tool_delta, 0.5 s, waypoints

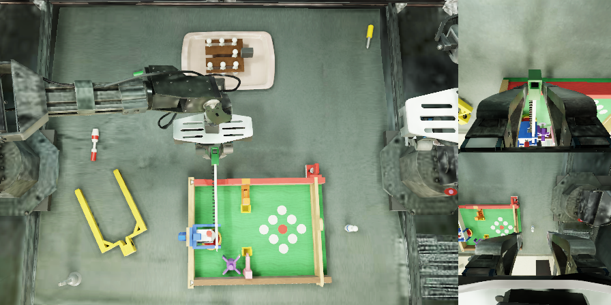R 293 520 117, 0 100 -1, 100 0 1, 35. L -18 781 141, 3 96 -27, 100 -2 5, 16. Camera 858, 2 98 18, 100 -2 0

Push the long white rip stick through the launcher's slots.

R500500500500500500501 L502504505500499500484
